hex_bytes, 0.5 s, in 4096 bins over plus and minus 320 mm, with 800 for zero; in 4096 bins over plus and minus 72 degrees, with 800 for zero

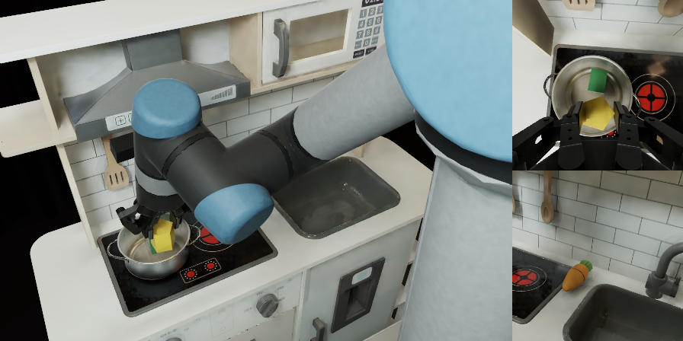R -152 542 533, -18 94 29, 84 0 53, 35. Camera 641, 0 63 78, 100 0 0

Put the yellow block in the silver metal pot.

7D080888F803801801FF6
